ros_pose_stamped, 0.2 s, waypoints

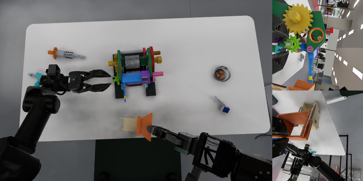R 259 -52 190, 34 78 -53, 5 55 83, 5. L 459 110 116, 4 -100 0, -98 -4 19, 32. Camera 284 -8 867, 17 1 -99, -3 -100 -1
right_pose: {position: {x: 0.2592, y: -0.0521, z: 0.1896}, orientation: {x: 0.103, y: 0.869, z: 0.464, w: 0.141}}
right_gripper: {position: 0.0054}
left_pose: {position: {x: 0.4593, y: 0.1101, z: 0.1157}, orientation: {x: 0.553, y: -0.441, z: 0.461, w: 0.536}}
left_gripper: {position: 0.0320}

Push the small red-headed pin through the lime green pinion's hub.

right_pose: {position: {x: 0.2592, y: -0.0523, z: 0.1893}, orientation: {x: 0.099, y: 0.870, z: 0.462, w: 0.141}}
right_gripper: {position: 0.0000}
left_pose: {position: {x: 0.4598, y: 0.1261, z: 0.1157}, orientation: {x: 0.555, y: -0.441, z: 0.464, w: 0.532}}
left_gripper: {position: 0.0324}
